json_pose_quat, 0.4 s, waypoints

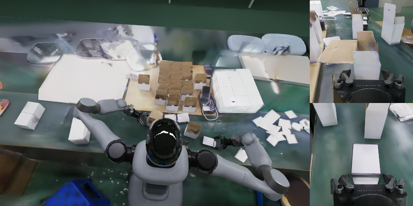R 234 -428 23, 13 59 -80, 98 -20 1, 80. L 353 87 57, -23 -85 -46, -97 26 0, 78. Camera -184 28 1355, 49 3 -87, 8 -100 1
{"right": {"position": [0.234, -0.428, 0.023], "rotation": [0.197, -0.736, -0.600, -0.246], "gripper": 0.080}, "left": {"position": [0.353, 0.087, 0.057], "rotation": [0.411, 0.520, -0.679, 0.314], "gripper": 0.078}}

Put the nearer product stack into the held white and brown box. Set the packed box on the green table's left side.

{"right": {"position": [0.231, -0.441, 0.014], "rotation": [0.198, -0.737, -0.598, -0.246]}}
